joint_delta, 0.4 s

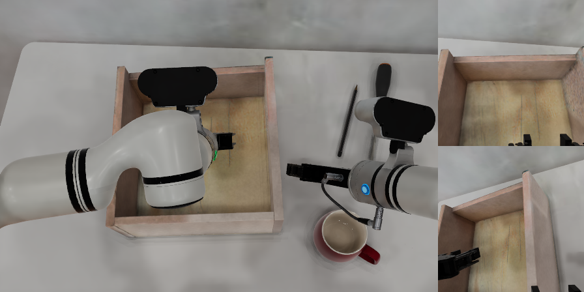R joints 60 62 -160 -110 -124 -27 -86, 365 -68 178, 35 48 -80, 5 -87 -50, 41. L joints -73 -87 139 94 -55 -81 -84, 421 93 187, 43 1 -90, 1 -100 0, 42. Camera 162 7 861, 34 9 -94, 2 -100 -9

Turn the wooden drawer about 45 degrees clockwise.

R740617483720697309395501 L738708477701533579567501
